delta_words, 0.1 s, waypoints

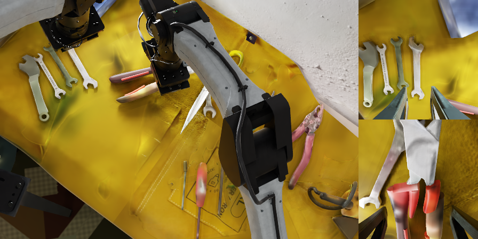R 78 820 339, -4 100 2, 35 3 -94, 78. L -112 742 375, -12 98 15, 85 2 52, 28. Camera 845, 14 95 27, 99 -14 0

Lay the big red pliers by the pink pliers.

R right 1 down 5 tipaway 1 ccw 1 open 1 L left 1 up 26 near 2 tipaway 1 tipright 1 open 1
